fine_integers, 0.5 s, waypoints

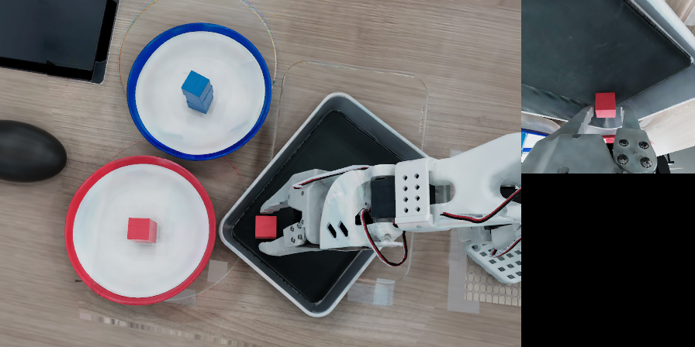R 217 48 24, 57 11 -82, -15 99 2, 26. Camera 211 122 666, 4 -19 -98, -98 -19 0
21691,4850,2414,-1870,25197,905,2637

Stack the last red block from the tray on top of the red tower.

21433,5350,2199,-2057,25150,959,802
